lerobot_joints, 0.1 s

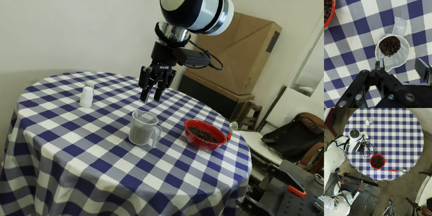R joints 16 26 -14 -125 15 150 -10, 564 12 149, 1 3 -100, -1 100 3, 55. Camera 201 504 375, 50 -78 -37, -74 -61 29
{"j1.pos": 16.1, "j2.pos": 26.2, "j3.pos": -14.4, "j4.pos": -124.8, "j5.pos": 14.7, "j6.pos": 150.5, "j7.pos": -10.2, "grip.pos": 65}

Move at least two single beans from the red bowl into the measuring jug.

{"j1.pos": 17.3, "j2.pos": 26.6, "j3.pos": -15.7, "j4.pos": -124.2, "j5.pos": 13.0, "j6.pos": 149.6, "j7.pos": -7.6, "grip.pos": 66}
